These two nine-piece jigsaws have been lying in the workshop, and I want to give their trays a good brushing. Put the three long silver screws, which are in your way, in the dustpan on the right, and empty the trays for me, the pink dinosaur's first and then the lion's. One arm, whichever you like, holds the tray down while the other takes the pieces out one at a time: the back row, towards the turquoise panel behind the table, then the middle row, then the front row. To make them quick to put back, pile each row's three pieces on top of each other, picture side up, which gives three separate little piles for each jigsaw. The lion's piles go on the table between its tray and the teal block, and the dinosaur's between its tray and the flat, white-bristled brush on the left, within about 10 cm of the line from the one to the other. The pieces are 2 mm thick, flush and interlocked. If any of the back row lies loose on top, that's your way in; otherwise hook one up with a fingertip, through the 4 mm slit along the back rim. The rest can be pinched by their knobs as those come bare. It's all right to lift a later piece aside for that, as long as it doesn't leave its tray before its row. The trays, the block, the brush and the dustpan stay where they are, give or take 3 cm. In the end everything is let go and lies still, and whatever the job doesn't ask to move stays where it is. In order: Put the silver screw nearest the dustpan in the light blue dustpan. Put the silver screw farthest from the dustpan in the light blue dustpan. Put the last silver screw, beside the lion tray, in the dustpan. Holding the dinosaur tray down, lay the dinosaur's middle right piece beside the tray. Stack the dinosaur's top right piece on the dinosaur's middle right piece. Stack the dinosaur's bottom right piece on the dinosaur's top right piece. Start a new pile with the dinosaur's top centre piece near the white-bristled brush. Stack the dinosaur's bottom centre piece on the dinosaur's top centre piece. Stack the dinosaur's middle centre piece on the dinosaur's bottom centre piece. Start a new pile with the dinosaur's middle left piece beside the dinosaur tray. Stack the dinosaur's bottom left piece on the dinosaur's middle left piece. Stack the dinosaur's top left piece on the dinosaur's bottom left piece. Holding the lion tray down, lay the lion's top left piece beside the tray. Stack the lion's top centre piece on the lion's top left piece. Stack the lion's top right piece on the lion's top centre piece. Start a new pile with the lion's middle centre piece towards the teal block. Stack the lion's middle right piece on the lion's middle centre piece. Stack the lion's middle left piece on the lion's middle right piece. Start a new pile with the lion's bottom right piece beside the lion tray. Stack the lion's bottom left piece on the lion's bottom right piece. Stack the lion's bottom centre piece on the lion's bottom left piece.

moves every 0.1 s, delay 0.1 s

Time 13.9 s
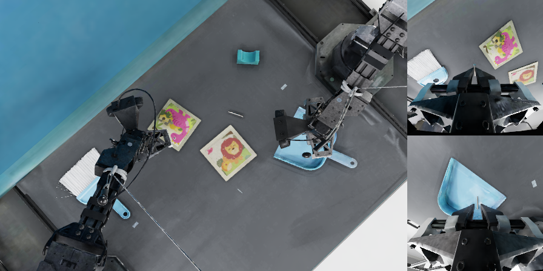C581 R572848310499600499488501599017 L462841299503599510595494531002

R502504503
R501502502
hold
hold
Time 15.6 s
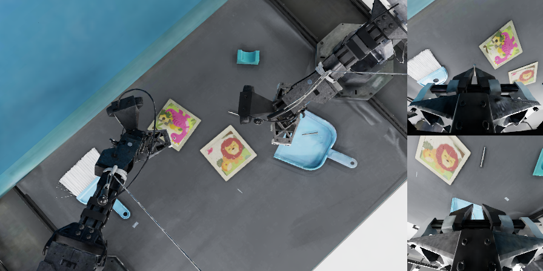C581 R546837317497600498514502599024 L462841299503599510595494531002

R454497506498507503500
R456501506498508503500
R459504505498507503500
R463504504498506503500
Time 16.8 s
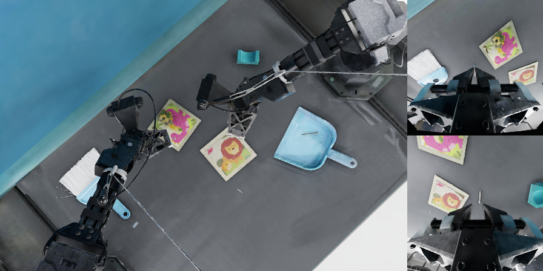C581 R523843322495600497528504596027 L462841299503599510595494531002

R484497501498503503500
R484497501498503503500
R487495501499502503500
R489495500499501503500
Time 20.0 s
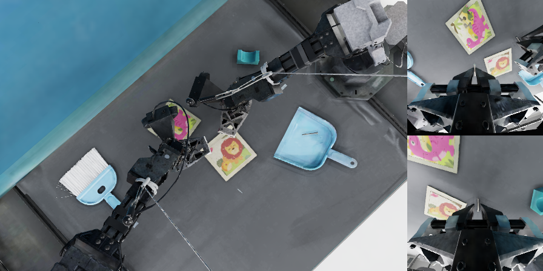C581 R520849324499600499533501594014 L491836292513598512592484535002

R504508503 L535497493502497495499
R505509502501500497500 L541498491502498495499
R506509502501499497500 L533500492502500496499
R505507502501499497500 L533502495501499497499
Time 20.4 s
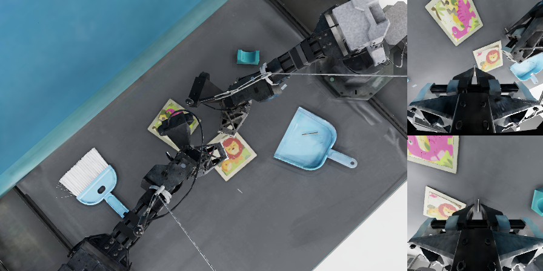C581 R520850324500600499533501594014 L502835289517597515591478536002

R504506502 L536503498501498496499
R504506502 L542502497501498496499
R503505502 L533502497501499497499
R503505502 L534502500501499497499
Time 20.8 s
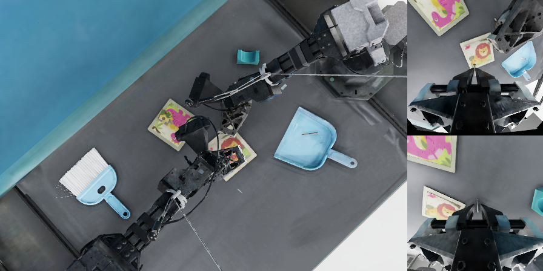C581 R521851324501600499533500594014 L514835287521596517588474539002

R503504501 L537502504502498496499
R502504501 L542502506502498495499
R502503501 L532502504501499497499
R502503501 L532502506501499497499
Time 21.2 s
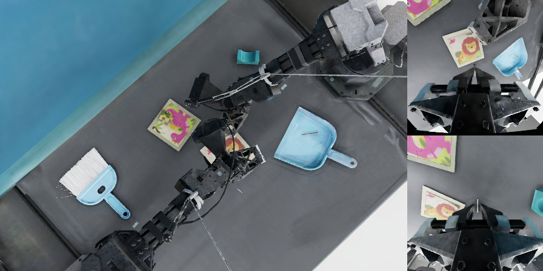C581 R521851324501600499533500595014 L526835288525595519586469540002

R502503501 L536501510501499496499
R502503501 L541501512502498496499
R503504501 L532501508501499497499
R503503501 L533501507501500497499
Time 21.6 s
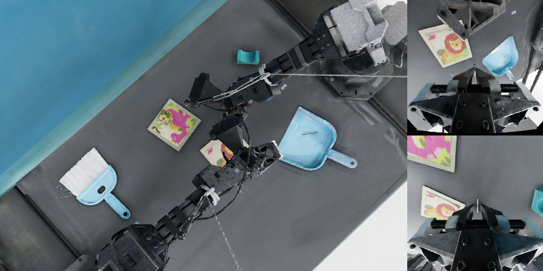C581 R521851324501600499533500595014 L537835292528594521584465542002

R502503501 L536501511501499496499
R502503501 L541500513502498496499
R502503500 L531500509502499497499
R502503501501500499486 L533501507502499496499
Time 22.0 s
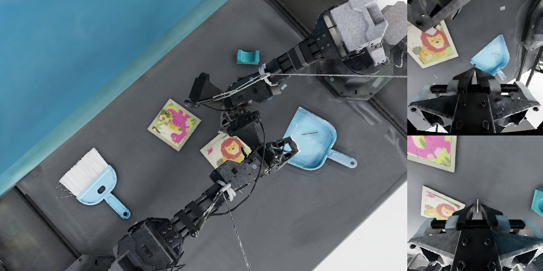C581 R521851324501600499533500595014 L548835295532592522582462543002

R502503501500500499486 L537502510502499496499
R503504501 L541503513502498495499
R502503500 L531502508501499496499
R502503501 L526511507501499497499
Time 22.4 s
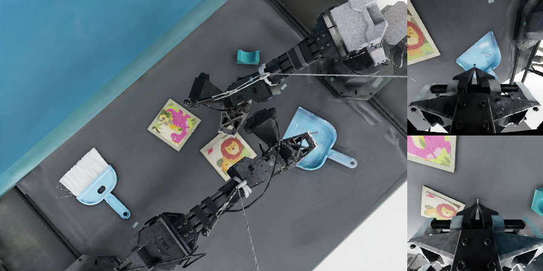C581 R521851324501600499533500594002 L560837298535590524579457544002

R502503501 L525520508501499497499
R502503501 L519517505
R502503500 L512520502
R502503500 L508523502
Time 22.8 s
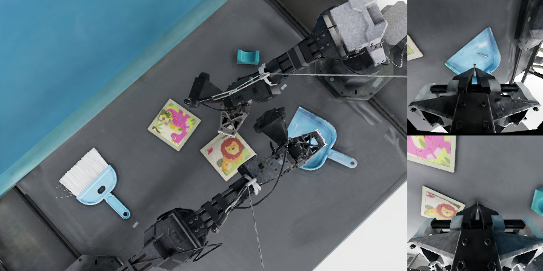C581 R521851324501600499533500594002 L566844300536590524578456545002

R502503500 L505518502
R502503500 L504507502
R502503500 L503500501
R502503500 L503498500501500499516
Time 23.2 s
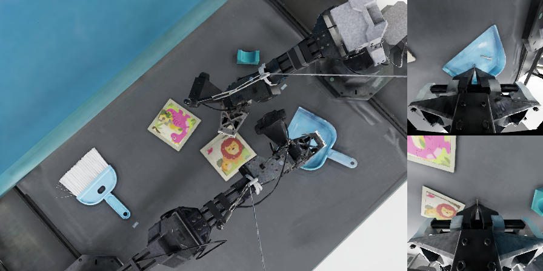C581 R521851324501600499533500594002 L566849300537590525578456545002

R503504501 L503498501501500499516
R503504501 L503498501501500499512
R502503500 L502498500
R502503500 L502498500
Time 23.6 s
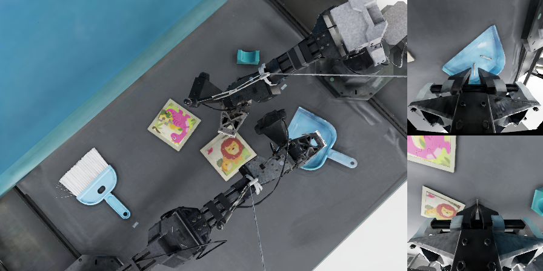C581 R521851324501600499533500594002 L567849300537589525577455545016

R502503500 L501498501
R503504501
R501499500500500501499
R498494499500500502499
R497487498499500504499
R494482497498500506499
R493480496498500506499
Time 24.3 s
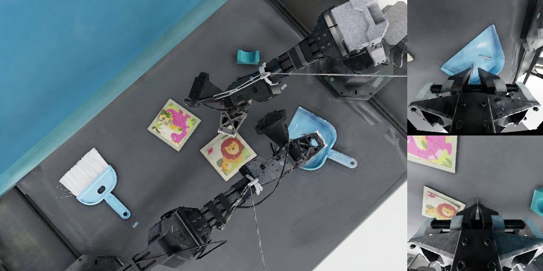C581 R520849324499600498533502594002 L567849300537589525577455545017

R495482497498500505499
R496484497498500505499
R497485497498500504499
R497486498498500504499
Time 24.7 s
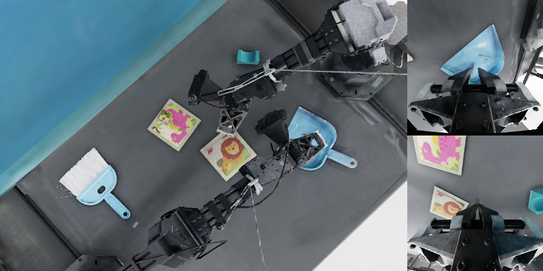C581 R518845323494600497532505594002 L567849300537589525577455545017

R497487498499500504499
R497487498499500504499
R498489498499500503499
R499491499
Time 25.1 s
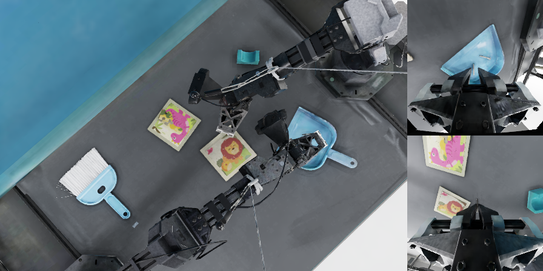C581 R517842323492600496532507594002 L567849300537589525577455545017

R500494499
R499494498
R500495498
R499495498
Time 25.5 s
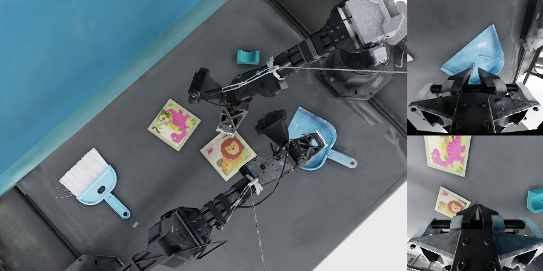C581 R517841323492600495532507594002 L567849300537589525577455545017

R500496499
R500498499
hold
hold
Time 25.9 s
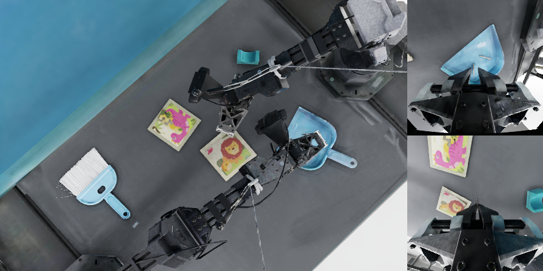C581 R517840323491599495533508594002 L567849300537589525577455545017

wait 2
L500485500500504502500
L499470498500508504500
L498475499500507503500
L488476494501508503500
L478473489501510503500
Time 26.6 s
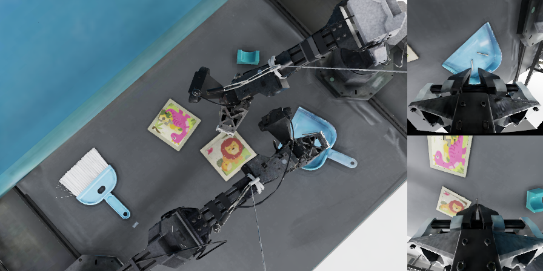C581 R517840323491599495533508594002 L566844299535591522583459538017

L472470487500511504500
L466479487500510504505
L460489486500509504505
L457495485500509504500
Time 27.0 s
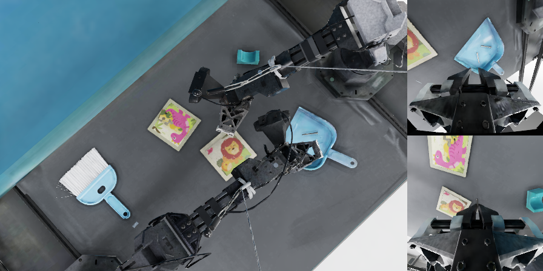C581 R517840323490599495532508594002 L557837292533593517589463526020

L470495491500505502500
L470496491500505502500
L466497486500507503500
L460498483500508504500
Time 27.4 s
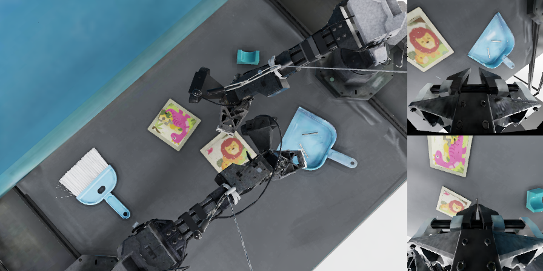C581 R517840323490599495532508594002 L547836287531594514593466517021

L470498490500505503500
L469499489500506503500
L465501485499507504500
L459501482499508504500
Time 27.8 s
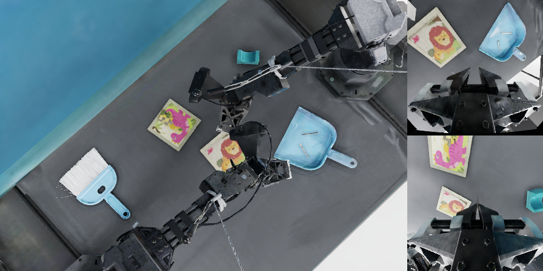C581 R517840323490599495532508594002 L537836282529595512595470509021

L469501489499505503500
R508495499500498500499 L468501491499506503505
R517490497500496500499 L462503492499508505505
R523487495501495499499 L454503492499510506500
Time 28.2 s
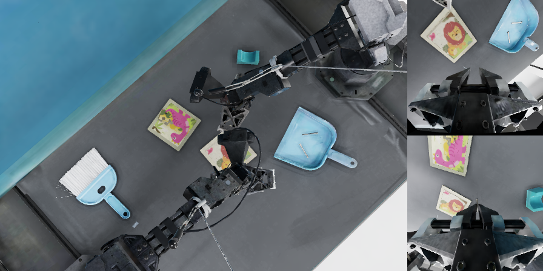C581 R519839323490599495531508595002 L526835278527596509596473499025

R530490498501494498499 L452503500499511506500
R537493502501493497499 L454503507499511506500
R539495506501492498499 L454504513498511507500
R540498505502492498499 L458504520498510506500
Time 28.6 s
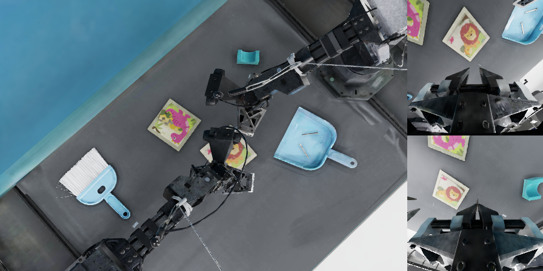C581 R531835323492600495524507597002 L512835280521597506597480484025

R541500504502492498499 L462505525498509506500
R542502504502491497499 L466504529499509506500
R527503504501494498499 L477505521498505504500
R526503498501494497499 L479508522498505504505
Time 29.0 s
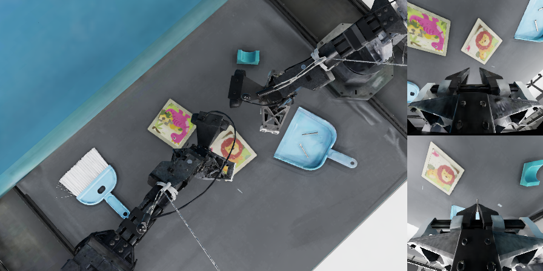C581 R544834324493600496515505599002 L501834289517598505595485473025

R530504491501493497499 L478508527498507505505
R537504486502491497499 L473508533498509506500
R527503491502494498499 L478507523498505504500
R524503487502495497499 L478508523498505504500
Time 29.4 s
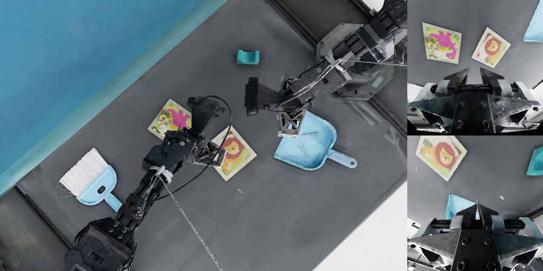C581 R554834320495600496506504600002 L495834298513599503593489464029

R524503482502495497499 L477508526498507504500
R529503475502493497499 L472508532498508505500
R521504483502494498499 L477508523498505504500
R519506482502494498499 L474511519498506504500
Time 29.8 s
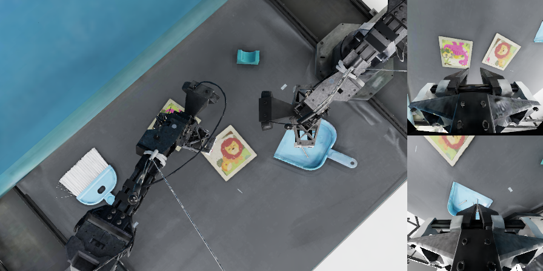C581 R562834313497600497499503600002 L488835307509600502590493456029

R520509480503494497499 L470515518498508505500
R523511475503492497499 L465518520498509505500
R514507481502495498499 L473514514498505504500
R508512486 L474516508498504503505
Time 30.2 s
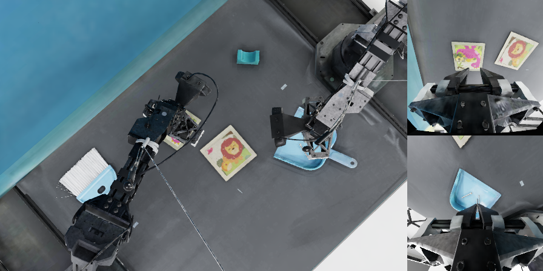C581 R569837307500600499491501600002 L479838313504600501585497447029

R504517490501500499499 L477517505498505503505
R505519490 L477518503498505503500
R506517492 L478517501498503503500
R504517496 L485514498497501502500
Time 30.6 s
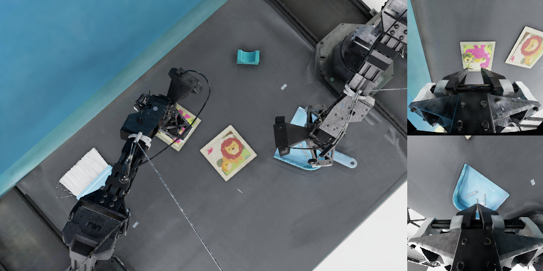C581 R571841303499600498491502600002 L474840316502600502581500442033

R502516500 L490512497497500501500
R502516502 L494511495497500501500
R502515502 L494510495497500501500
R502514503 L494510495
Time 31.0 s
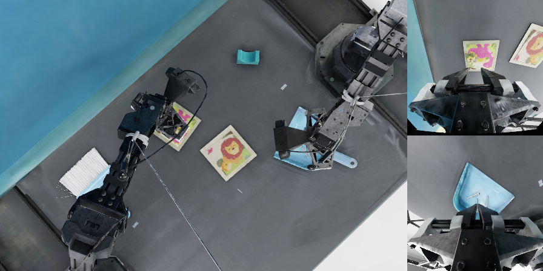C581 R571845302499600498491502600002 L473841316501600502581500441033

R502514503 L494510495
R503514503 L496508497
R503511503 L497503498
R503508503 L499502499
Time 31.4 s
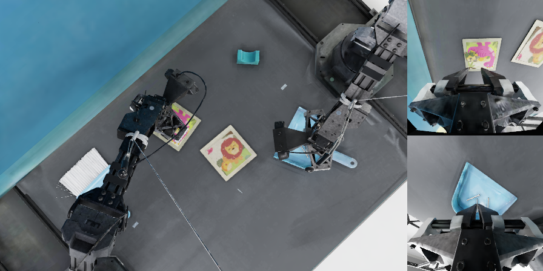C581 R571847302499600498491502600002 L472843315501600500581500441033

R503506504 L499502499
R502506504502500499516
R502506503502500499516
R502506504502500499511
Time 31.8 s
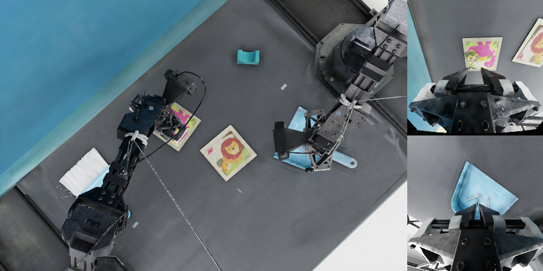C581 R571848302499600498491502600015 L471843315501600500581499441033

R502504503
R501502501
hold
hold
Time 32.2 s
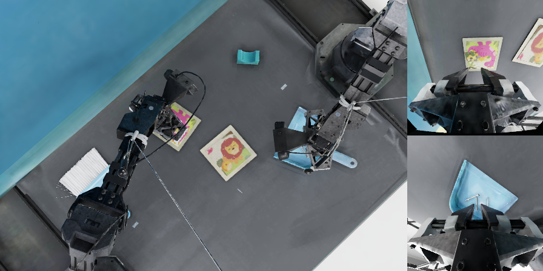C581 R571849303500600499491501600016 L471843315501600500581499441033

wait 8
R498491500494498504500
R496483500488496507500
R488478500483496511500
R483478502483497513500
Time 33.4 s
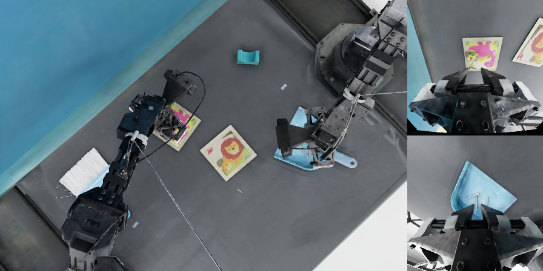C581 R571845303493599488486511599016 L471843315500600500581499441033

R470484506485501513500
R462491508487504513500
R465496509491505511500
R464497509493505511495
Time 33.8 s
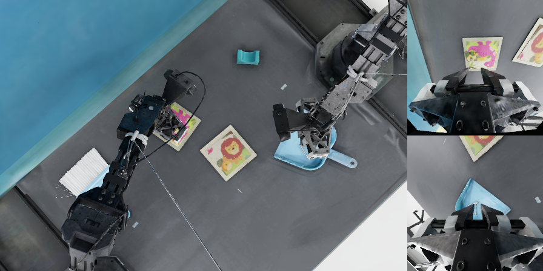C581 R560841305478594474487524596016 L471843315500600500581499441033

R461498509494504511495
R456498510494504512500
R455499511494505513500
R456499511495504513500
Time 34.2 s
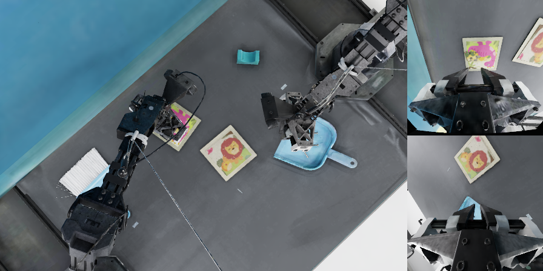C581 R546840308464588468487529595012 L471843315500600500581499441033

R456499511496504513500
R470499508498503509500
R468498507498503509500
R462497508499501512500
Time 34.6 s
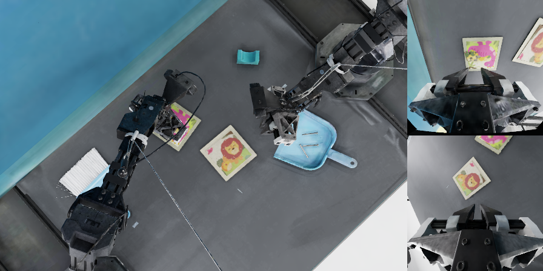C581 R537841311455583467487530594012 L471843315500600500581499441033

R454496510498502514500
R465495506498501511500
R465494505499501512500
R460494506501501513500
